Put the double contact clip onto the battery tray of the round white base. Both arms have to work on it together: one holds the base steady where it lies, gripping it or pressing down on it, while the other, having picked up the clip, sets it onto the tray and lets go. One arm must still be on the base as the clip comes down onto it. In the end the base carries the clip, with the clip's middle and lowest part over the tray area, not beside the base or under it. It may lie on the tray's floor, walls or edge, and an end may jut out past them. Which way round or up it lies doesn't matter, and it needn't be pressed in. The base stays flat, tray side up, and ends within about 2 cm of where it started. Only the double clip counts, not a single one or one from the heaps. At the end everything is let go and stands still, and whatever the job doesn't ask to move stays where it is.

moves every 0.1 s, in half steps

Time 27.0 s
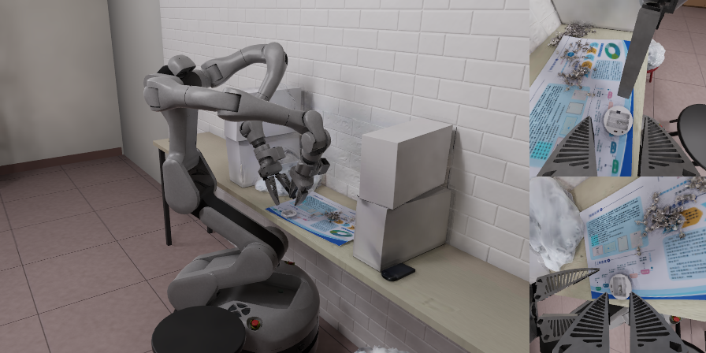C521 R529688676482585549544551427034e470593634 L523693686541580457429499430086e510550754

hold
hold
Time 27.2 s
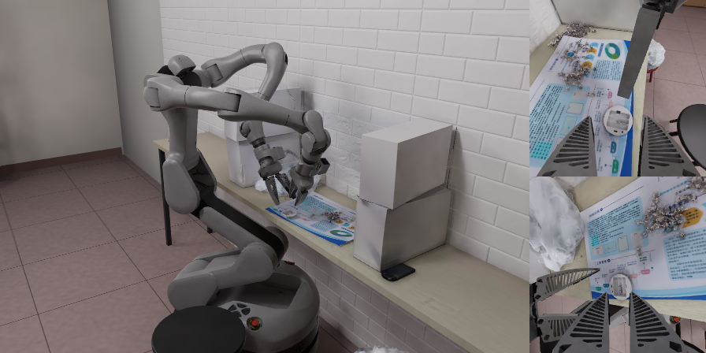C521 R529688676482585549544552427034e470593634 L523693686541580457429499430086e510550754

hold
hold
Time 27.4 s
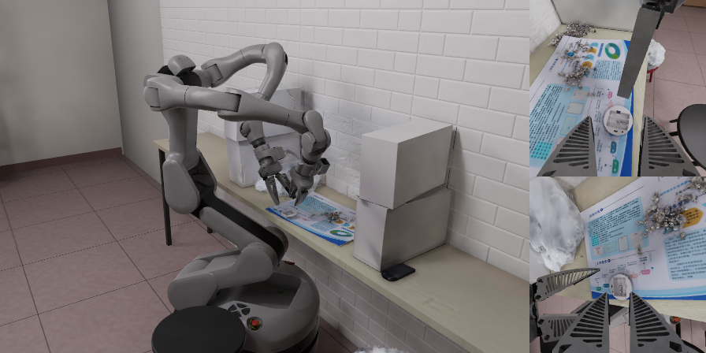C521 R529687676482585549544552427034e470593634 L523693686541580457429499430086e510550754

hold
hold
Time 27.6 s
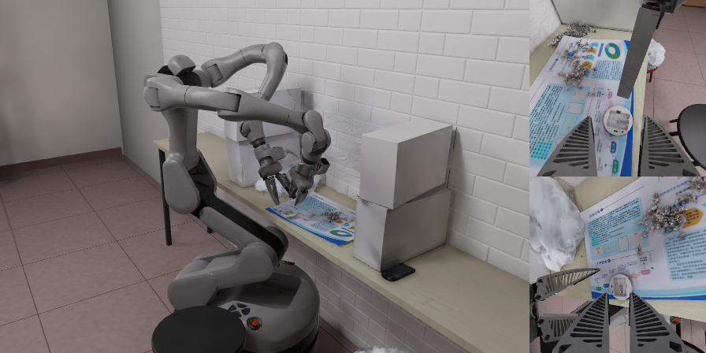C521 R529687676482585549544552427034e470593635 L523693686541580457429499430086e510550754

hold
hold
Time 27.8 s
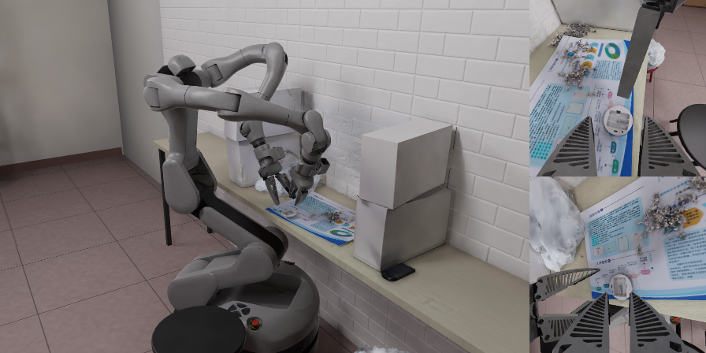C521 R529687676482585549544552427034e470593635 L523693686541580457429499430086e510550754

done
